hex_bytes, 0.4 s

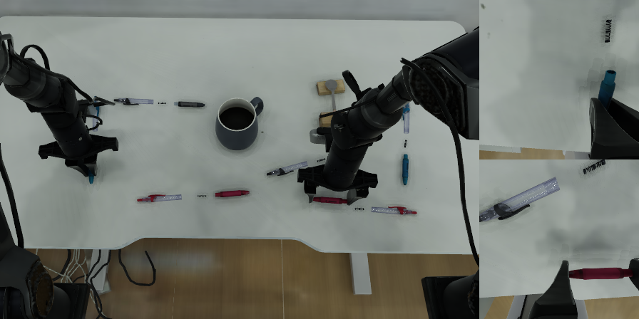R 181 793 285, -1 99 -17, 100 0 -8, 70. L -306 792 346, 1 98 -18, 99 1 13, 10. Camera 826, 0 91 42, 100 0 0

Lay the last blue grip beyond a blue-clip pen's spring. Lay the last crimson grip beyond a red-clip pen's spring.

7FE8168C08167E27FC67B8017F98BD7E87F17F6FE9
